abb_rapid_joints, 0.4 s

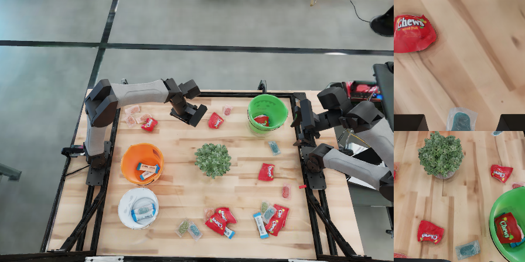R joints -53 41 55 -74 -31 -42, 65 -330 208, 2 67 -74, 100 -2 1, 74. L joints 31 116 88 -51 7 62, 216 113 71, 0 -23 -97, -84 53 -13, 23. Camera -305 24 1045, 41 1 -91, 2 -100 -1
T_ROB_R: MoveAbsJ [-53.1,41.1,55.2,-73.8,-30.9,-41.6], vmax, fine, tool0;
T_ROB_R: g_MoveTo 73.7;
T_ROB_L: MoveAbsJ [31.0,115.8,88.3,-50.8,6.6,61.6], vmax, fine, tool0;
T_ROB_L: g_MoveTo 23.2;

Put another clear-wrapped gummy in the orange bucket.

T_ROB_L: MoveAbsJ [31.0,114.9,89.2,-51.5,6.7,61.0], vmax, fine, tool0;
T_ROB_L: g_MoveTo 18.5;
